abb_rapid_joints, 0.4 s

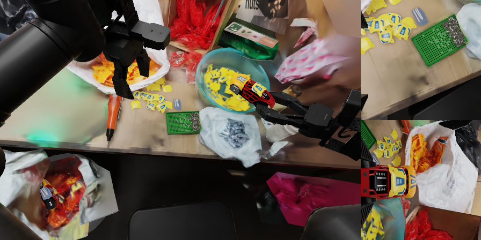R joints 20 -47 -25 -148 -58 52 15, 420 -166 235, 64 64 -42, 70 -71 0, 54. L joints -93 53 -84 -90 11 12 -94, 476 221 218, -9 -18 -98, -89 46 0, 84. Camera 146 199 704, 41 -18 -90, -8 -98 16
T_ROB_R: MoveAbsJ [19.6,-47.0,-25.3,-148.3,-58.4,52.0,15.0], vmax, fine, tool0;
T_ROB_R: g_MoveTo 53.9;
T_ROB_L: MoveAbsJ [-93.5,52.7,-84.2,-90.4,10.7,12.2,-94.4], vmax, fine, tool0;
T_ROB_L: g_MoveTo 83.6;

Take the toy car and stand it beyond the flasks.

T_ROB_R: MoveAbsJ [30.0,-43.1,-47.4,-145.1,-57.6,53.0,27.0], vmax, fine, tool0;
T_ROB_R: g_MoveTo 42.6;
T_ROB_L: MoveAbsJ [-93.8,53.5,-84.6,-90.6,11.0,11.7,-94.4], vmax, fine, tool0;
T_ROB_L: g_MoveTo 84.9;
